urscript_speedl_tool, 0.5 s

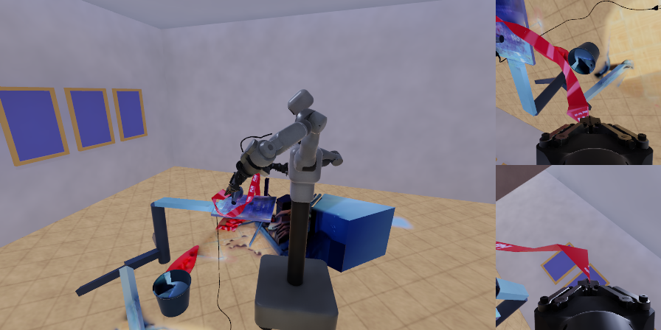R 82 544 1775, -95 -25 -16, 9 -77 64, 3. L -97 425 918, -50 76 40, -14 39 -91, 2. Camera 783, 0 30 95, 100 0 0

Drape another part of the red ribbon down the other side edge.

speedl(in_tool([0.026, -0.037, 0.015, 0.08, 0.07, -0.01]), a=5) # right
rq_move(255) # right
speedl(in_tool([-0.012, 0.050, -0.011, -0.03, -0.14, 0.02]), a=5) # left
rq_move(255) # left
